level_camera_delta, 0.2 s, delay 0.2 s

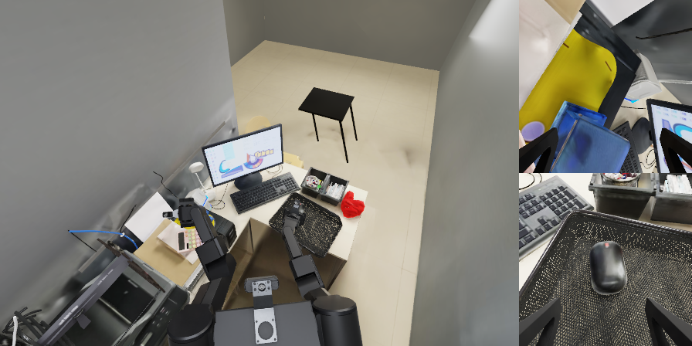R 168 1194 740, 28 60 75, 94 0 -35, 73. L -391 1043 660, -23 81 54, -7 -57 82, 91. Camera 1316, -2 75 66, 100 3 0

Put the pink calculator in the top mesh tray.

R500500500500500500501 L500523500500500501501
